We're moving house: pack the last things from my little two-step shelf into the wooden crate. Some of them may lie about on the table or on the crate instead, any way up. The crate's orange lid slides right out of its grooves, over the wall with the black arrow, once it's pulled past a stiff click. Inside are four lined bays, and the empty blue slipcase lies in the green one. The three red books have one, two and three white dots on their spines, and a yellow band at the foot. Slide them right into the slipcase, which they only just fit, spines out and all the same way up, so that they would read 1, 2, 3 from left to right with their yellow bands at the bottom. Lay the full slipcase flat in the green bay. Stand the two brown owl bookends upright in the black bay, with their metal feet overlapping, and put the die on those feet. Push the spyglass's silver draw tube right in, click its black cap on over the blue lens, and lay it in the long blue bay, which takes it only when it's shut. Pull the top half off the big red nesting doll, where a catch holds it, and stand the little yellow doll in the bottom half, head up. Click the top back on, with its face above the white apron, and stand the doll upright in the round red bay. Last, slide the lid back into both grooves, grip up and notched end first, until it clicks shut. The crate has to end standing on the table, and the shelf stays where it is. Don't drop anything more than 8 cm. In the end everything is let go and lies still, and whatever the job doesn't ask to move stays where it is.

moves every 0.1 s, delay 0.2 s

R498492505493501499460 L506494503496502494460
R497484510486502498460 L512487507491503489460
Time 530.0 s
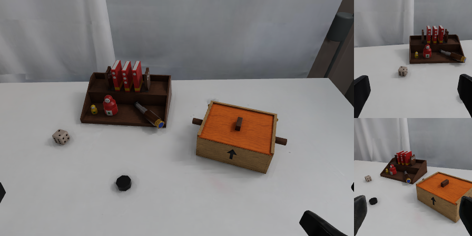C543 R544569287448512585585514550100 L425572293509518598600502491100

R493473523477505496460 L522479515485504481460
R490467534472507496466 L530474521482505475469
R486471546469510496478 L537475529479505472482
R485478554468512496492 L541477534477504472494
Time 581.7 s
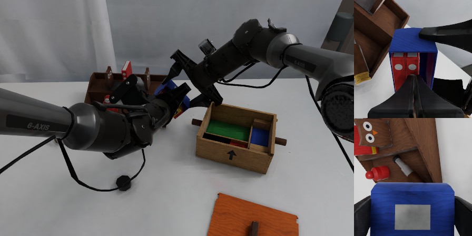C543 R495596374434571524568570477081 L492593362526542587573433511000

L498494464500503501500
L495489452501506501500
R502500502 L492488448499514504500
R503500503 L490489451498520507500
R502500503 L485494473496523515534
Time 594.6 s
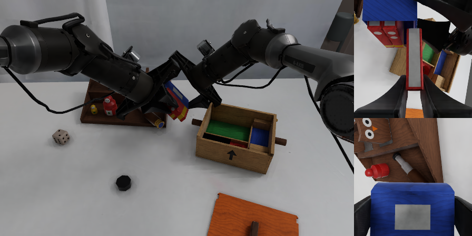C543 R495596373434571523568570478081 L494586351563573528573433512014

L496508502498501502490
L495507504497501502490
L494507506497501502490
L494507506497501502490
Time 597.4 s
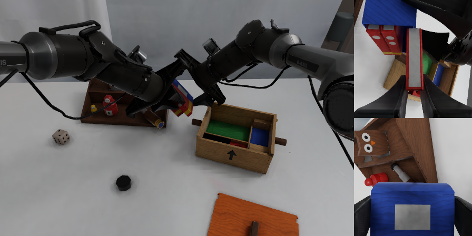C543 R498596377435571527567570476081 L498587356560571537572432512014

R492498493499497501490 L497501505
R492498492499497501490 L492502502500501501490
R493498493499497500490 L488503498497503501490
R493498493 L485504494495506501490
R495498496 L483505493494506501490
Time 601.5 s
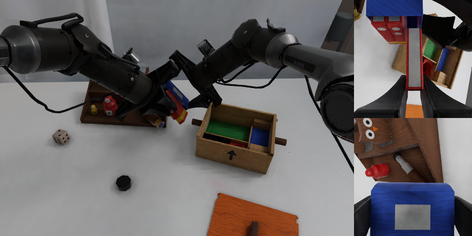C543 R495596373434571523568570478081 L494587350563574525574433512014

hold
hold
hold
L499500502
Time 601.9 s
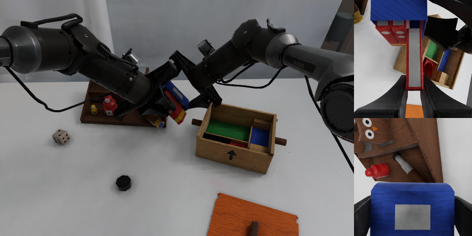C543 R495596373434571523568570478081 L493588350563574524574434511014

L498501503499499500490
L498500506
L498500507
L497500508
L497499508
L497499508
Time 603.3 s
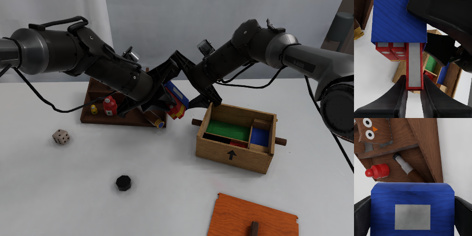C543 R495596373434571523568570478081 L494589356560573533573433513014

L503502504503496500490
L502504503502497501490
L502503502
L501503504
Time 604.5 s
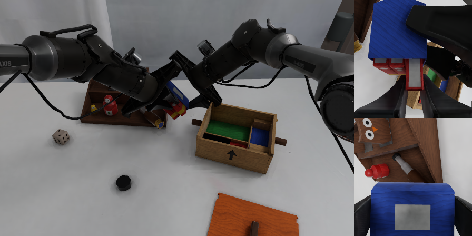C543 R495596373434571523568570478081 L495591360559571539573433513014

L499500501501500501507
hold
hold
hold
hold
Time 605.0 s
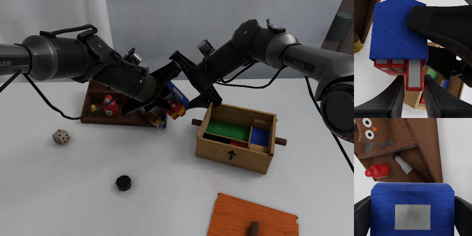C543 R495596373434571523568570478081 L494591360558572539574434512021

hold
L502495491500500499500
L504491482500501497500
L502491479
L503492478
L503494485
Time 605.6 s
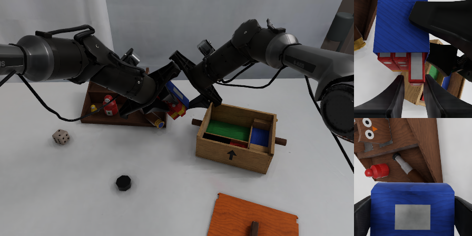C543 R495596373434571523568570478081 L494590356559571538573433512021

L503497491
L503497496500500499478
L503498497499500499478
L501502502498500500492
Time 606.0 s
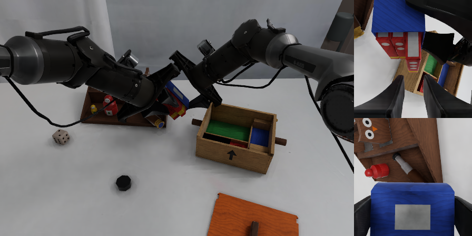C543 R495596373434571523568570478081 L494589354559571538573433511008

L499505507
L499506510498500500500
L500509510
L500508510
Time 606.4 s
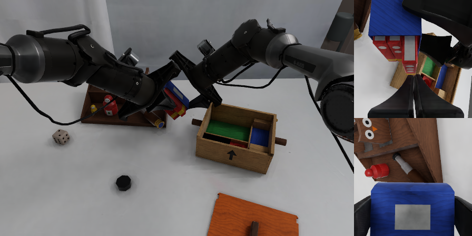C543 R495596373434571523568570478081 L494588355560570539573432512000

L500507510
L500506512498499501500
L500506514499499501500
L499505509
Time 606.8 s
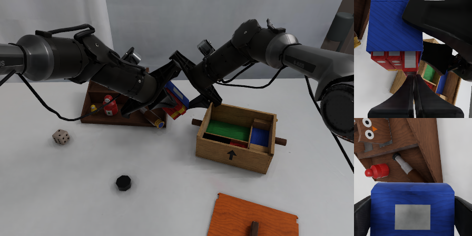C543 R495596373434571523568570478081 L495589359560570539573432511000

L499505504
L498505502
L498505502
L498505502
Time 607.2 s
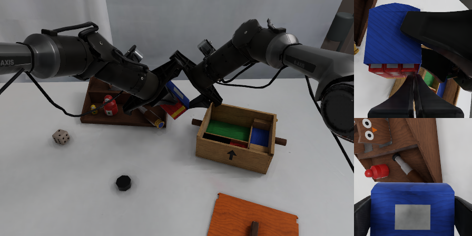C543 R495596374434571523568570478081 L495590361559571539573433512000

L498505501
L497505501
L497504501
L498503501
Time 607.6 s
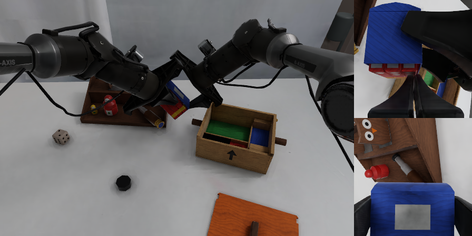C543 R495596374434571523568570478081 L495590361559571538573433512000

L498501501
L498501502
L499500502
L499500501
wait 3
L500497491
L500494481500501500500
L487480479503503506500
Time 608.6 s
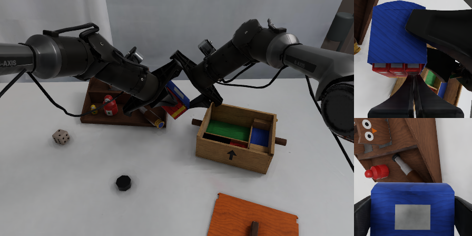C543 R495596374434571523568570478081 L495591361559572538573433513000

L476462480507507511500
R512490493501502495490 L468451499512508517528
R524481484501503489490 L464451514515507521528
R538468473502504482490 L470461529515504522519
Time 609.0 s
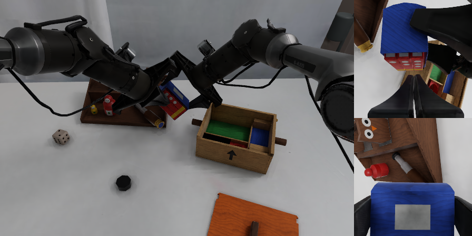C543 R495596373434572522568570478081 L489586358554574540579439508004

R547460467503504477490 L475470535515503521500
R554468466502505472490 L481483543514502522500
R559478468502507468490 L484497549513501524500
R555503482502508467490 L486509550512500524500
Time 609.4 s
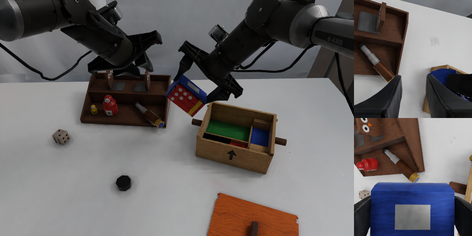C543 R508582363453584527581553477081 L477572372536576554592461493027

R550523495502508468490 L488515547512498522500
R539535506503507472490 L494517536509498517500
R531538510502505477490 L502516528507499513500
R521533512503503483490 L509510518505500508500
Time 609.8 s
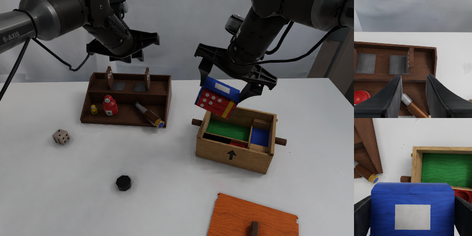C543 R524584357485594530593524472081 L470578390514575565599488492027

R514527513503502488490 L512505511504501504500
R510521511503501491490 L513503506503502502500
R509518511503501492490 L514502504503502502500
R509517510502501492490 L515501504503502501500
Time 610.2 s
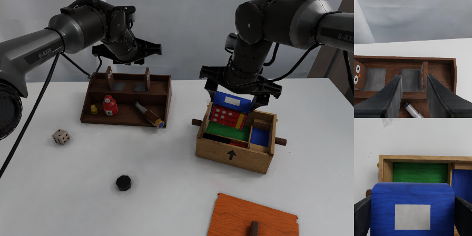C543 R529592359501595531595510469081 L469584396508573568600496493027

R509518509502501492490 L517502504503502501500
R509521510502500492490 L517503504503502501500
R509522511502500492490 L517504505503502501500
R507518510502500494490 L515501502503502501500
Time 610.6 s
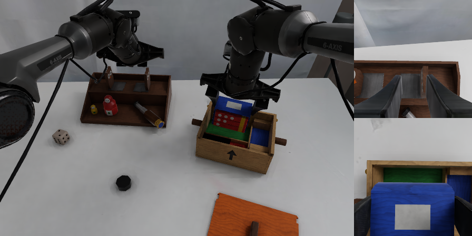C543 R531596360507595532595504468081 L470586398507572569600498492027

R505512507502500496490 L513497499
R503507505 L512493497
R502505505 L512493496
R502504505 L511493495
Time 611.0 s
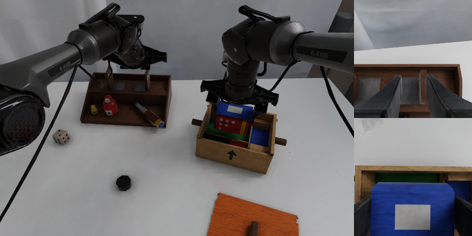C543 R532600362511594532594500467081 L472589400506570571600500492027

R502504504 L510494496
R502504503 L506494497
R502504502 L502494499
R501503501 L499495500
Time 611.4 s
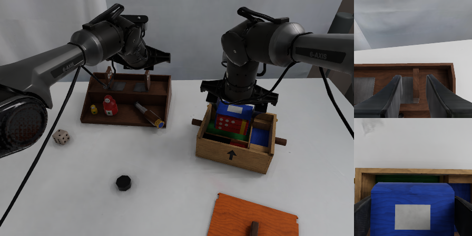C543 R533601363512593534595499468081 L475588399507570571600500490027

L499497500
hold
hold
hold
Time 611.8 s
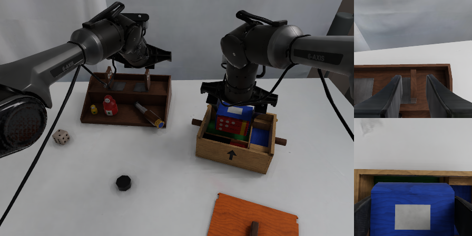C543 R533601363513593534595499468081 L475587399507570571599500490027

hold
R502501501498501501490
R504503503497501502490
R503506507499500502490
R504507511
R504512509
R503515506501501500490
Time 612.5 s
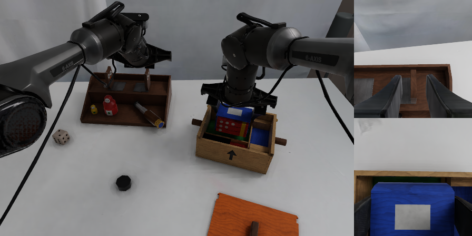C543 R533604364512594532595499468081 L475587399507570571599500490027

R499517502
R497518498500500500490
R497512499
R498506499
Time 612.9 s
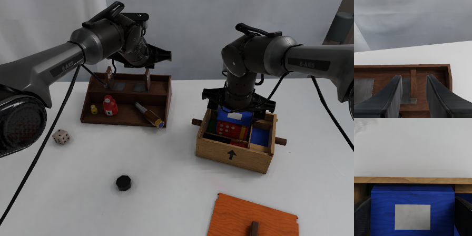C543 R534609365512594532594499467081 L475587399507570571600500490027

R498502499
R499502499
R499502499
R499502499
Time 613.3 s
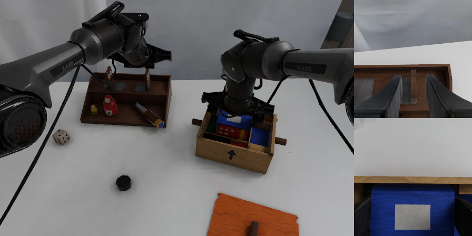C543 R534610365512594533594499467081 L475587399507570571600500490027

R499502499
R499502499
R499502499
R499501499
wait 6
L497508503498499500500
L495515506497498501500
L496521509497498501500
L496528511497499500500
L497528511
L499525511
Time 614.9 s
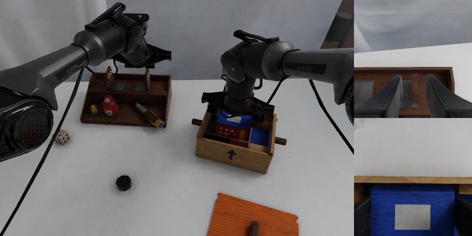C543 R534610365512594533594499467081 L474590402506570571600500492027

L500516507
L501511503
L501507500
L501506500
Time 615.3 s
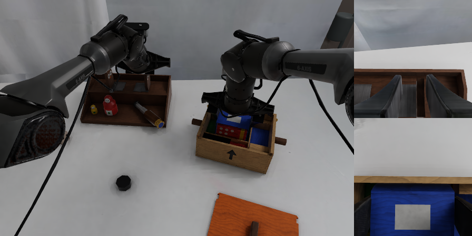C543 R534610365512594533594499467081 L473595404505571570600500492027

L504505500
L507503501501501499500
L506503500501501500473
L504504500500501500473
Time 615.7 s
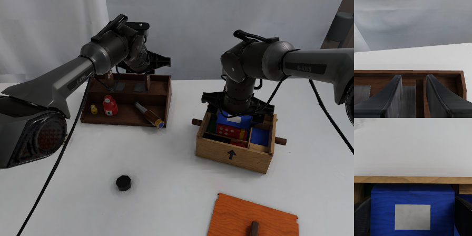C543 R534610365512594533594499467081 L474595405506571571600500492027

L503502500500501500486
L503501500500501500492
L503501500500501500492
L503502500500500500492
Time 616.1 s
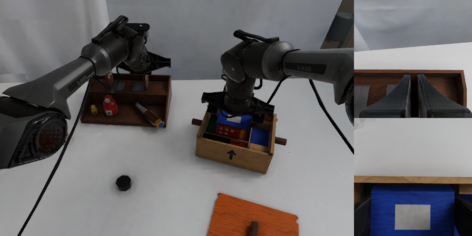C543 R534610365512594533594499467081 L474595405506571571600500492008

L502502500
L502502500
L502501499
L502501499
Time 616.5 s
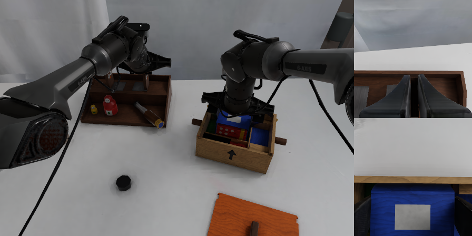C543 R534610365512594533594499467081 L474595405506570571600500492008

L502501499
hold
hold
hold
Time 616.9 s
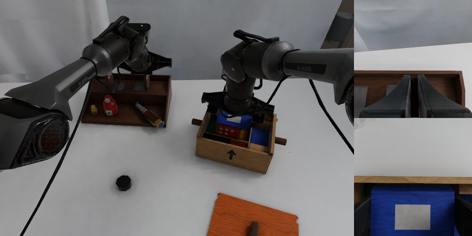C543 R534610365512594533594499467081 L475595405506570571600500492008

hold
R499500500500500500514
R499500499499500500511
R498490497500500500509
R501478496
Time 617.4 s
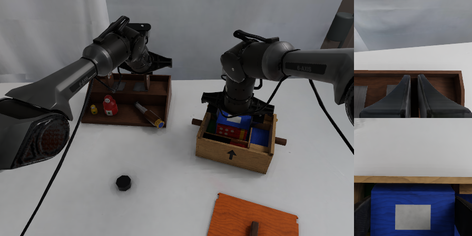C543 R533611365512594533595499468086 L475595405506570571600500492008

R507467499502502500500 L501492500503501499492
R512458502504503500500 L503483499506501498492
R525453516507505500500 L505473498509502496492
R536450529510508501500 L506463498511502495492
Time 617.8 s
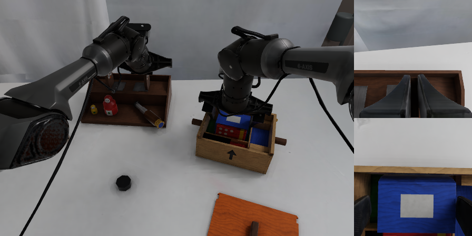C543 R532607363511594533595500468091 L475595405506570571600500491008

R547449539512511501500 L521460491509503496492
R554449542512513501500 L534463482506504497492
R551453539511512501500 L551475469501506498492
R547460534509510500500 L560486458498507499492
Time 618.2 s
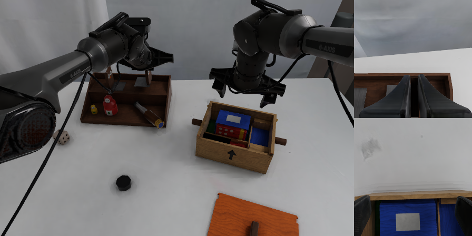C543 R539595371512591540592505461091 L478589403509565575599498490008

R540470527507509499500 L561493451496507500492
R535475522505508499500 L559494448495507501492
R525482513503505499500 L554493446496506501492
R519488506502503499500 L551492444496506502492
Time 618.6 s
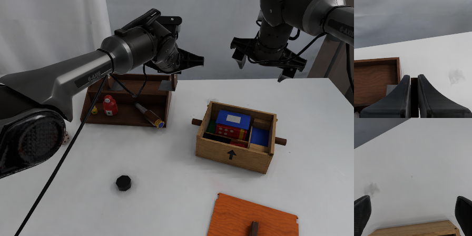C543 R551584383514586548588512453091 L498586389516567572598497481008

R514491502 L547493442497506502492
R511493501 L545495441497506502492
R511493501 L538503446497505501492
R511493501 L531509452498504501492
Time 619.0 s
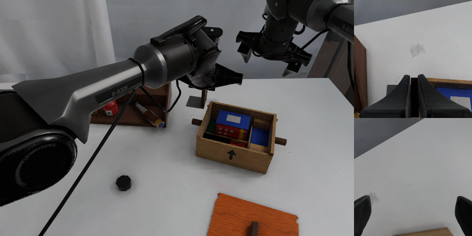C543 R553582385515586549587512451091 L517586370520572567596499473008

R510493501 L521514463
R507493501 L514514472500502501492
R504494501 L508505486
R502495500 L504496496
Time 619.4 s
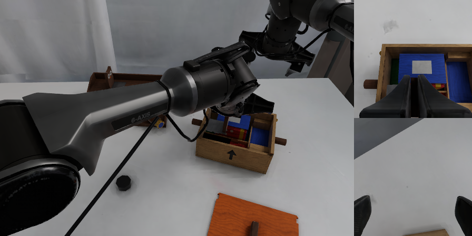C543 R556582385516586549586512450091 L528593352520575562595502468008

R501497500 L501491502502500497492
R501498500 L501491502502500497492
L500491502
L500492502
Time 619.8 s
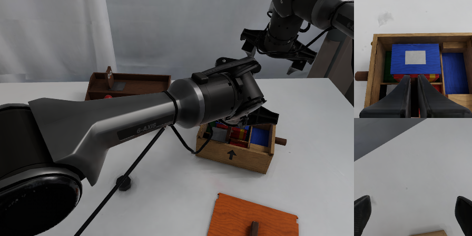C543 R556581385516585549586512450091 L529594351520575562594502467008

L500495502
L499498501
hold
hold
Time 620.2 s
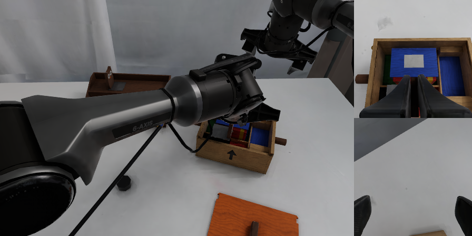C543 R556581385517585549586512450091 L529591351522574564594500467008

hold
hold
L497503504
L494507507500499500492
L495512504
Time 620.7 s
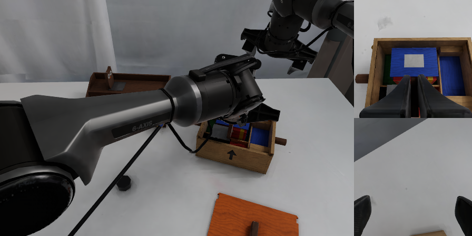C543 R556581385517585549586512450091 L529592351522574564594500467008

L497515501
L500516497499500500492
L501515495
L501518496498501501492
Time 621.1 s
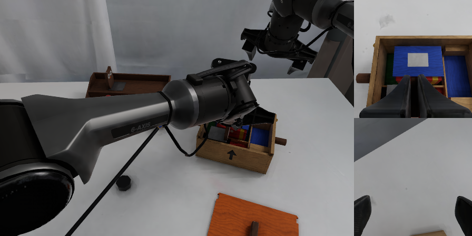C543 R556581385517585549586512450091 L528595352522574564595500468008

L500521497
L499520499
L498522500
L498522502498499502492
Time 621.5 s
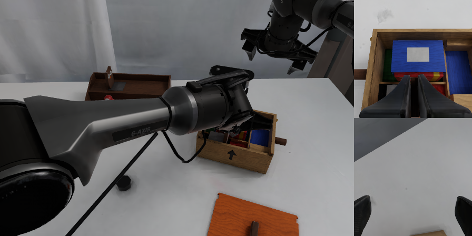C543 R556581385517585549586512450091 L528599351523574563594499467008

L499523503
L502523501
L505522501499500501492
L507518499
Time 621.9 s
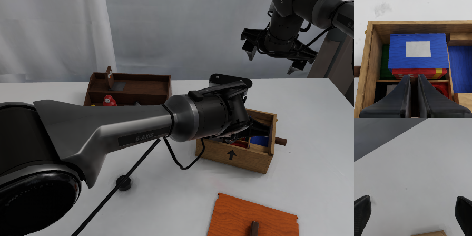C543 R556581385517585549586512450091 L527604351522575562594500467008

L508514498500501500492
L506509498
L506506498
L504505498
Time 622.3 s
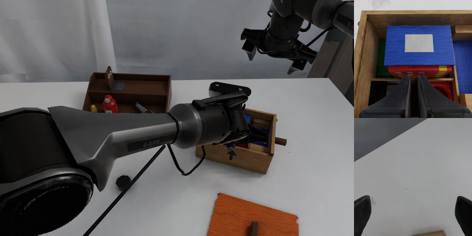C543 R556581385517585549586512450091 L528608351521575562595500467008

L503506498
L503506498
L503506498
L502505499
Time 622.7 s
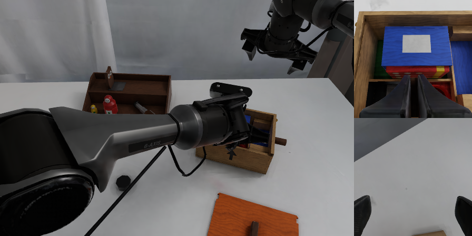C543 R556581385517585549586512450091 L528608351522575563594500467008

L502503499
L501502500
hold
hold
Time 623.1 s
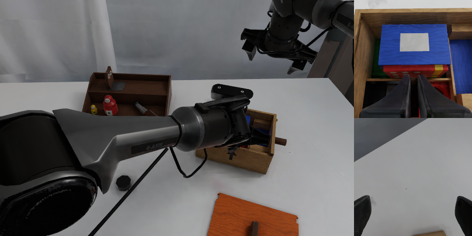C543 R556581385517585549586512450091 L529608351522575563594500467008

hold
L500501500500500500514
L500501499500500500511
L499501499500500500508
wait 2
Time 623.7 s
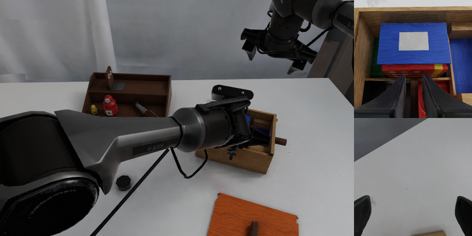C543 R556581385517585549586512450091 L529609351522575562594500467018

hold
L497488494
L495475488501499500500
L485465493502498500500
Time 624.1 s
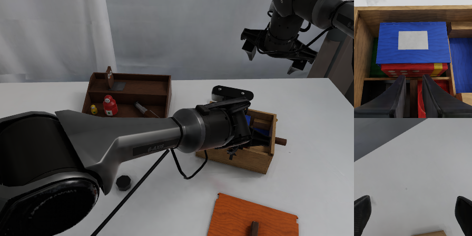C543 R556581385517585549586512450091 L529609350522575562594500467018

L475459500502497500500
L458460517501495500500
L444464531500494501500
L432471542499493502509
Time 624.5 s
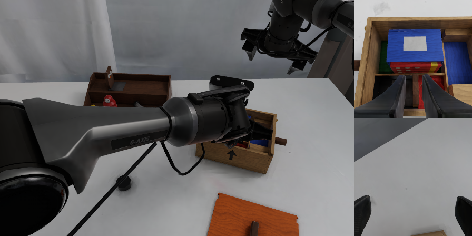C543 R556581385517585549586512450091 L525597349523573564594500467018

L428477545498493502509
L429482544498493501505
L431486543498494501500
L432487543498494500500
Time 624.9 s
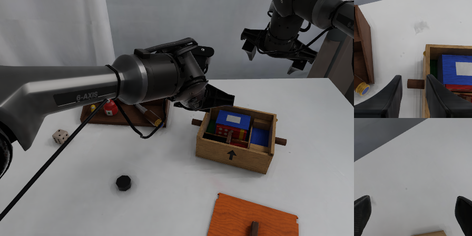C543 R556581385517585549586512450091 L503589364516574565597501474026

L434486544499495500500
L435484545500495499500
L434486545500495499500
L433494544498494500500
